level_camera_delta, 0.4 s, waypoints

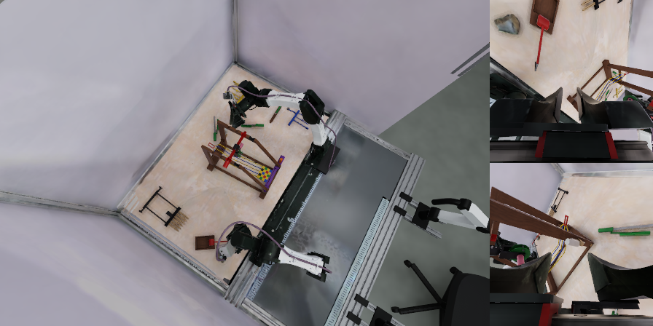R -63 1125 543, -77 34 -54, -18 69 70, 79. L -30 1100 7, -59 78 22, -37 -50 78, 29. Camera 1298, 1 96 28, 100 -1 0

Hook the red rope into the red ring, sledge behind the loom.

R500500500500500500501 L461503461531501478499
